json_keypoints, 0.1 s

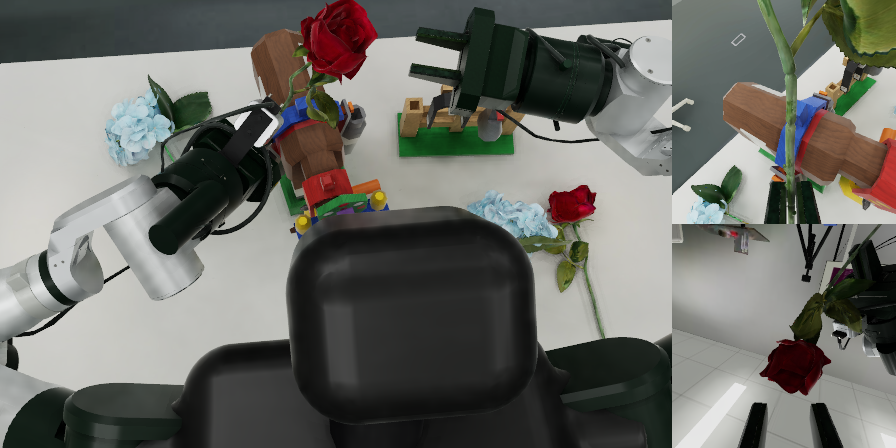R 404 -101 490, 27 96 5, -95 27 -17, 29. L 366 104 345, 62 -45 -65, -69 -70 -18, 5. Camera 60 26 1192, 22 -2 -98, -8 -100 0
{"right": {"points": [371.8, -216.5, 483.8, 426.9, -107.7, 494.6, 380.5, -94.4, 486.1]}, "left": {"points": [291.3, 157.7, 422.6, 357.1, 95.5, 342.9, 374.0, 112.8, 347.2]}}

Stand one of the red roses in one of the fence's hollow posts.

{"right": {"points": [376.1, -209.2, 492.1, 430.9, -100.2, 503.0, 384.9, -87.1, 494.7]}, "left": {"points": [316.4, 130.5, 444.8, 385.7, 55.5, 381.0, 400.8, 67.3, 386.7]}}
